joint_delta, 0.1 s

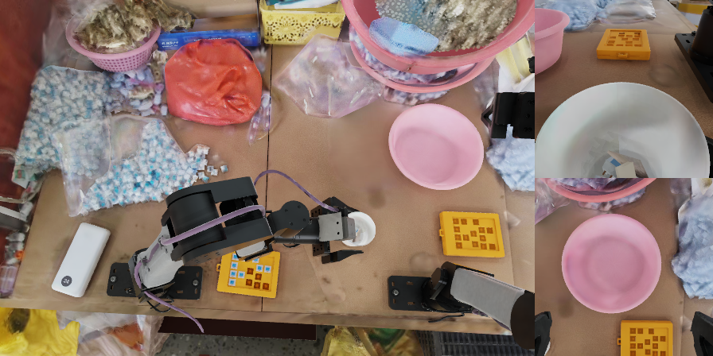R joints -13 75 91 -79 -6 -11, 276 -342 300, 46 0 -89, 1 -100 0, 90. L joints -67 122 30 76 19 6, 122 -126 52, 6 -97 -25, -100 -6 -1, 82. Camera -30 53 842, 32 2 -95, 5 -100 0

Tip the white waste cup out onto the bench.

L499504501487487492489
